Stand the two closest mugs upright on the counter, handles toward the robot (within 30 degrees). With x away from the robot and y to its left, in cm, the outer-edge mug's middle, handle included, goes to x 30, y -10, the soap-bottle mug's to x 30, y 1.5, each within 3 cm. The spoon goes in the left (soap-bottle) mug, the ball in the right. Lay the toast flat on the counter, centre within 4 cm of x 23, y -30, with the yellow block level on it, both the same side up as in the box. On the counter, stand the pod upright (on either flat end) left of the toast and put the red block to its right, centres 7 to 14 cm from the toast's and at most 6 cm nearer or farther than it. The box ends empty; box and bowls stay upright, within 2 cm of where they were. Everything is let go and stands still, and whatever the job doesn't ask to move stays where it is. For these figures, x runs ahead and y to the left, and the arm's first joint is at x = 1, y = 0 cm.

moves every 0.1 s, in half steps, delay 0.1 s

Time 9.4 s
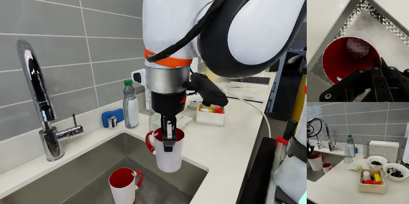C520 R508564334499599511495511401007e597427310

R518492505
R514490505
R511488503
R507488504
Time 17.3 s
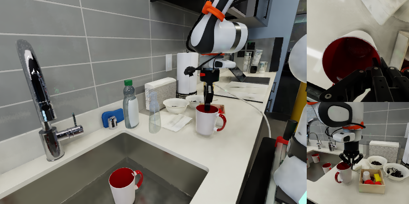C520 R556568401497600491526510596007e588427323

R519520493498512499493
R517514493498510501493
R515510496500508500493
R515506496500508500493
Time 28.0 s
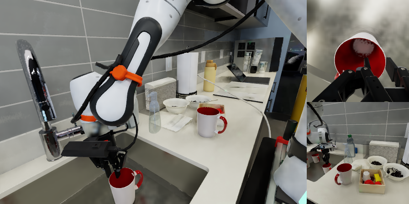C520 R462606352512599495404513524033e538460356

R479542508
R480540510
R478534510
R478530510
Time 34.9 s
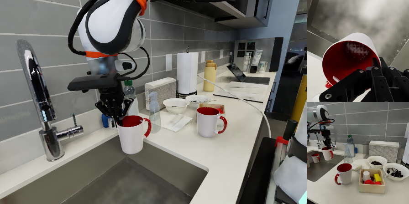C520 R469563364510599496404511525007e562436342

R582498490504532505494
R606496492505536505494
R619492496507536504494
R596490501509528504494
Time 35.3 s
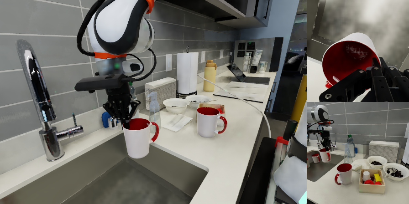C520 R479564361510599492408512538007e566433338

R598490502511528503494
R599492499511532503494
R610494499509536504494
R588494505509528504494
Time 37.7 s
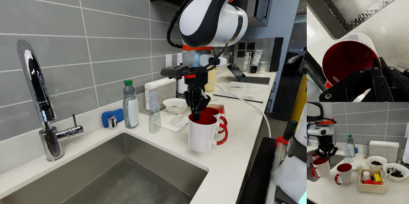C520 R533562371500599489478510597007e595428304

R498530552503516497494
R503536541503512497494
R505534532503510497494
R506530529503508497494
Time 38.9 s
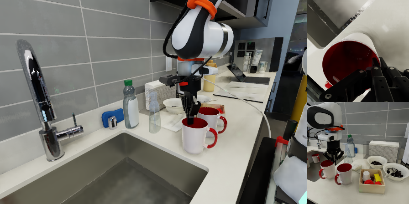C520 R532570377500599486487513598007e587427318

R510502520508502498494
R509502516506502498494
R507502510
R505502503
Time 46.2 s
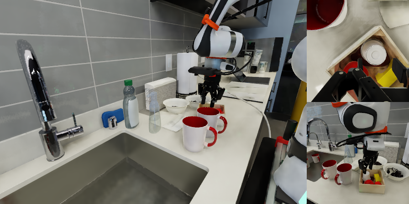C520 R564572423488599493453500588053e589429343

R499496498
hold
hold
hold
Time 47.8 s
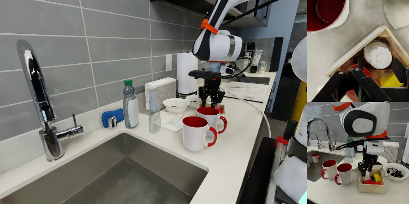C520 R564576422488599492454502589053e588430346

R492534510
R492530510
R493524512
R493518512
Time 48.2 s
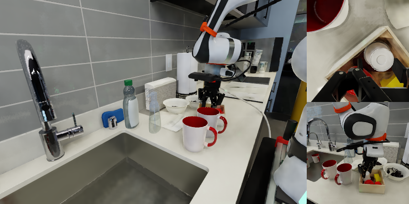C520 R564579422488599492454502589053e587431348

R493516512
R493514512
R493514512
R494514510
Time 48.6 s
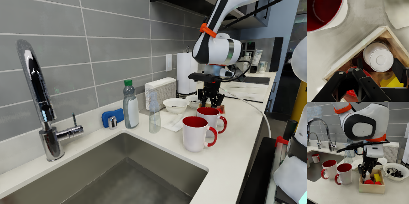C520 R564579423488599493453501588053e587431349

R496510507
R497506505
R497502503
R499498504
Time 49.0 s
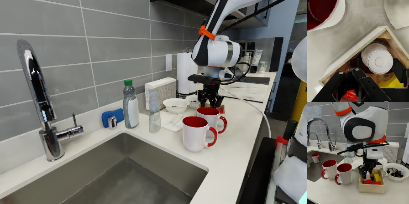C520 R563581423488599493453500588053e586432350

R499496504
R499496504
hold
hold
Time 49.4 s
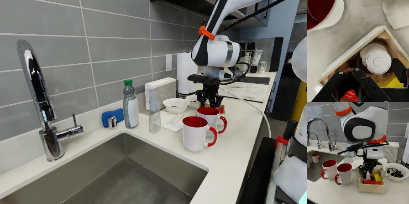C520 R563581424488599494453500588053e586432350

hold
hold
hold
R501500498498502501460
R501498496498502501460
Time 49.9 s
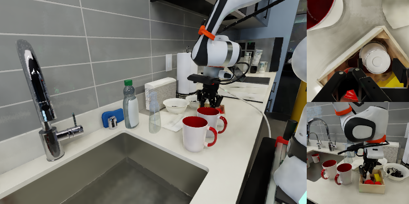C520 R563581424488599494453500588050e586432350

R502472493496500499460
R505446488494500500461
R505414495498500499461
R507388504502500499461
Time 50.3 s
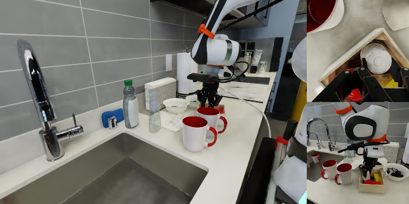C520 R562577424487599491453501588040e587431347

R511406503
R513436496503502495490
R516468489502504493490
R515490487500504494490
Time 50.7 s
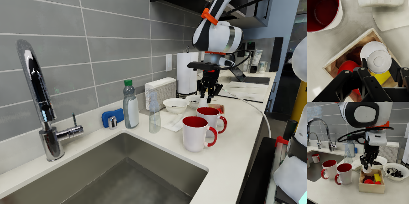C520 R561566426485599494452498588040e589429341

R517498487498504494490
R517498487498504494490
R514496490498502494490
R510494491
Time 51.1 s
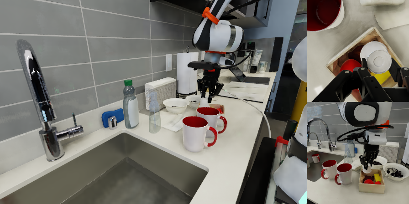C520 R563567425487599493453500588040e589428339

R505494495
R501494498
hold
hold
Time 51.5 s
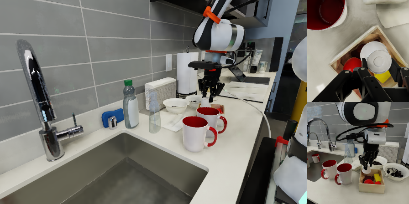C520 R563566424488599493453500588040e590428338

hold
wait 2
R519494486500492500490
R536484471500482500490
R558488453501470502490
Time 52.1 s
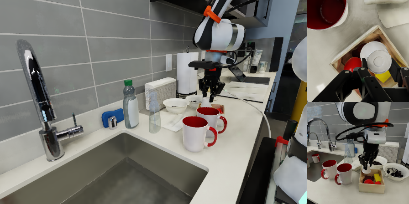C520 R565565423489599492452501587040e591428337

R571492441502462501490
R566496444503464503490
R567500442502462501490
R568504440503460503490
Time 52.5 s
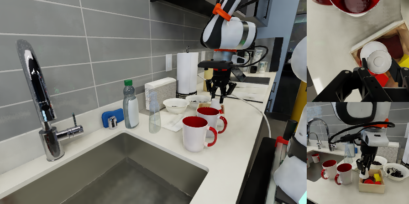C520 R575565415490599490438502579040e593427331

R562504447502464501490
R566506446503462503490
R570506445505460503490
R562504454505464503490
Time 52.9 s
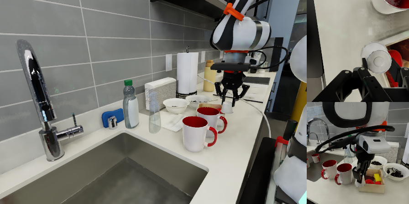C520 R584567407492599488426502567040e596426325

R553528467507470502490
R541546482509474502490
R531560493511478501490
R523552502509484502490
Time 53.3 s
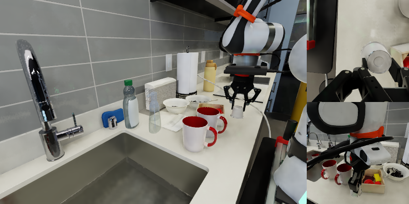C520 R591571401493599488418501557040e597426323

R518552505504490501490
R513548509502492501490
R509546510502494501490
R505542511
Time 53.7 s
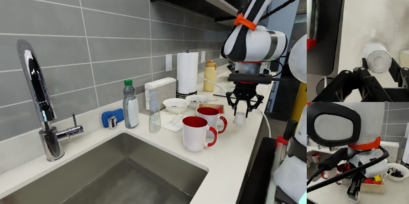C520 R593577399494599488416501554040e597427328

R501538512
R499532513
R497530513503498503490
R497530511
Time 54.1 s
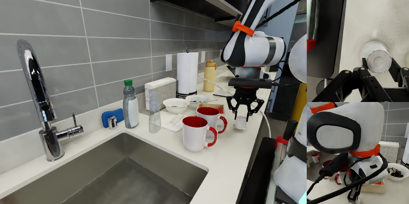C520 R593581398494599487416502554040e596427333

R497530511
R497524513
R498518515
R498512515
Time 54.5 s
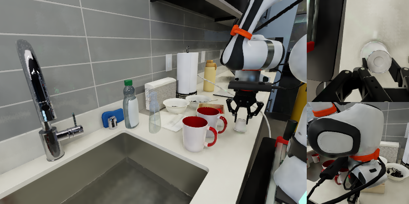C520 R593584398494599486416502554040e595427336

R497508518
R497508518
R497508518505498503490
R498508515
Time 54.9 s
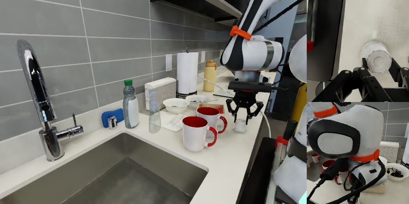C520 R593584399493599488416501554040e595428337

R501506510
R500504508
R502502506
hold
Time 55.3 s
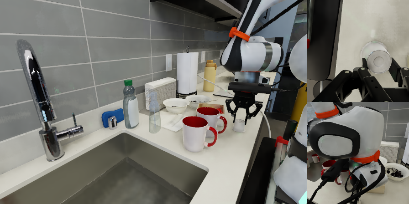C520 R593585400492599489415500553040e595428338

hold
hold
hold
hold
R501500498498500501520
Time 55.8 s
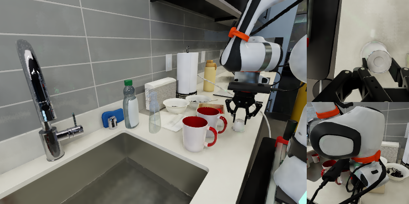C520 R593585400492599489415500553040e594428338

R501500496498500499520
R500470492496500499520
R499440488496500499512
R486414508493494491500
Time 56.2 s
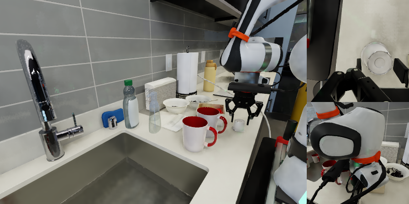C520 R593584399492599487415501553060e595428337

R474396526495490481500
R461412546496484470500
R450438558496482462500
R443464564494480456500
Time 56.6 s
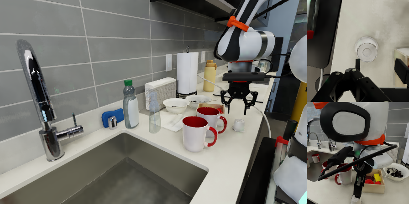C520 R588573405503599485411510545060e594427333

R444482567493480452500
R464494551494488464500
R469498552497490466500
R478498550497492468500
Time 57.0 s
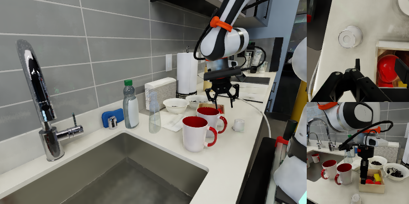C520 R579572413520597484410525536060e589429340

R480492549497492468500
R484488540499494473500
R488494532500496477500
R495500526502498479500
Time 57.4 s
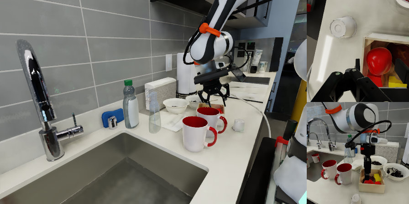C520 R575573419531594483411535531060e585431348

R498502521503498481500
R499502519503498482500
R498500517502498485500
R498496517503500487500
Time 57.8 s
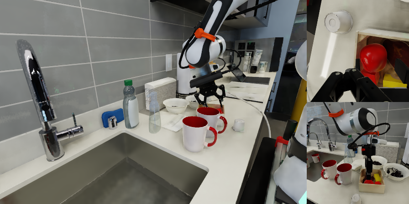C520 R573576421536592484412539529060e583433353

R498494517505500486500
R500494515505500486500
R503490512505500486500
R504486507503500489500
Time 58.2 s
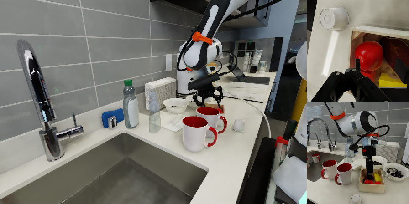C520 R572578423538591485413541528060e581435355

R506482507504502491500
R507480504504502491500
R507478504504502491500
R509478504504502491500
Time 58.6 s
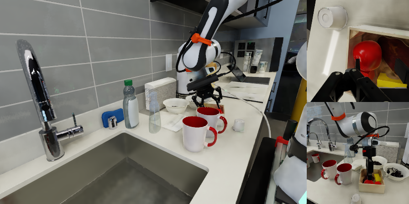C520 R572578423539591484414542528060e581435356

R505482503504502493500
R504486501
R506490498
R506492498
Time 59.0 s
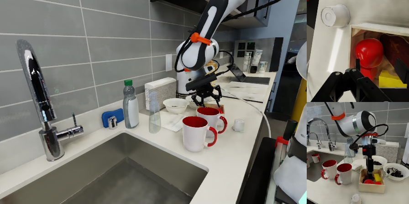C520 R572577424542590486415544529060e580435356

R506494498
R503496497
R501498496
R500502494
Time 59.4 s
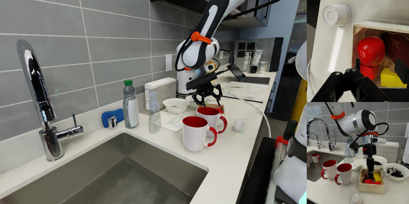C520 R573576424542590486415544530060e581435356

R500502494
R500502494
hold
hold
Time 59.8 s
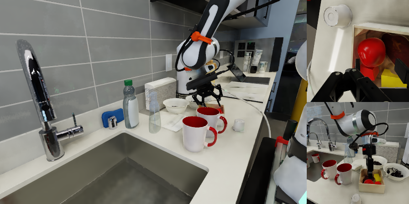C520 R573576423542590485415545530060e581435355

hold
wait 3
R497514505501498504494
R496526509504498505494
R500534506504498505500
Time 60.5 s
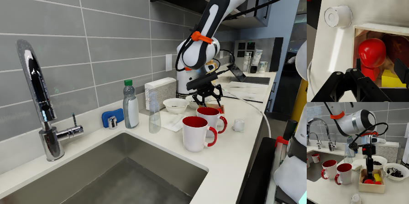C520 R573576423541590486415544530054e581435355

R507538502
R511536501
R513534501
R513530503499502498500
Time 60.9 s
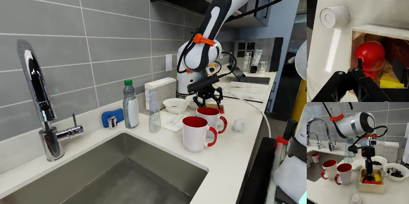C520 R573579422540591487414542528054e581435356

R513528503
R513528503
R515528500499504498500
R511526503
